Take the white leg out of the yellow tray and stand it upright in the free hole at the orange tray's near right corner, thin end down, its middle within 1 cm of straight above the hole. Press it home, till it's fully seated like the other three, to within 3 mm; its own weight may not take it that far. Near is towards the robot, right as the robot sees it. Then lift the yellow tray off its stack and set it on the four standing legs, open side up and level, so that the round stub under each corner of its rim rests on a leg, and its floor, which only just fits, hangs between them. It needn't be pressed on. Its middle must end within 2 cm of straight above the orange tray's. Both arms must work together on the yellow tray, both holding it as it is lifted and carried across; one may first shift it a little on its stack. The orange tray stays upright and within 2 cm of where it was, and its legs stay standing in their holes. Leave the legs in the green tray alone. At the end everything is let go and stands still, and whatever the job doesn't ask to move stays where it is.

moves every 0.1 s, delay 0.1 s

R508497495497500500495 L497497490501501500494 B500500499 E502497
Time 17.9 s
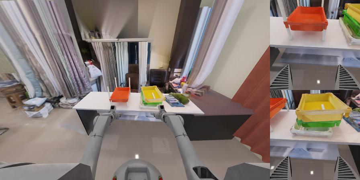C528 R561661412497562578600502503119e550603264 L451658412501564577600499499119e436603264 E500527

R516492490494500500495 L494493479502503500494
R523487489492500500488 L491492469502504500488
R525484488491500500492 L490493464502505500492
R527483487491500500488 L490493463502505500488
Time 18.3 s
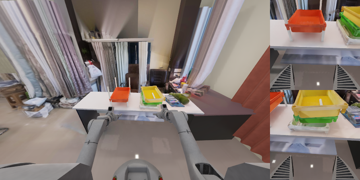C528 R567659407496570572600503502107e553603267 L448654404505561579600499495106e432604255 E500527

R526483487491500500492 L489492463502505500493
R525483485494500500488 L490491464502505500488
R514487492495500500492 L494496477501503500492
R520491487491501498500e575483517 L495495477501503500500
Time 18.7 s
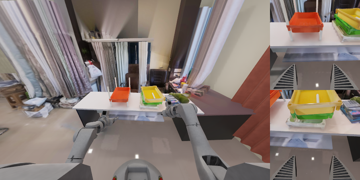C528 R574653402494575566600505503090e563601273 L444651391510559580599499489090e426603240 E500527

R522487479487501497492e577475524 L494490471503504500492
R529478472486502497492e580468524 L491490465503505500492
R528472462484502497487e578464521 L492492463502505500487
R528467455483502497491e619430512 L492491464502505500491
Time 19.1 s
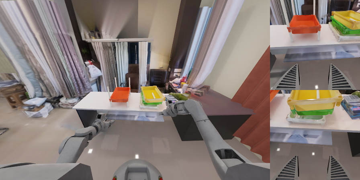C528 R575651398493580559600506504077e580597276 L440647380514556582599500483077e422599227 E500527

R525464449482502497488e635400508 L493491465502505500487
R533466439480505496493e630384506 L493492466502505500492
R544470431478509495489e612378504 L494492468502504500489
R554473430478513495493e590380500 L495492469502504500493
